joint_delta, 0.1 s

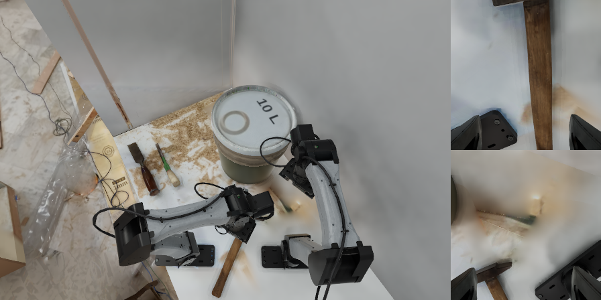R joints 6 69 73 -89 7 47, 186 -184 200, 10 -11 -99, -66 -75 2, 70. L joints -69 68 52 -73 -1 -41, 66 15 109, 2 -1 -100, -48 -88 0, 66. Camera -156 42 982, 51 1 -86, 2 -100 0

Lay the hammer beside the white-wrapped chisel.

R491505500504480484499 L437527524560430403499
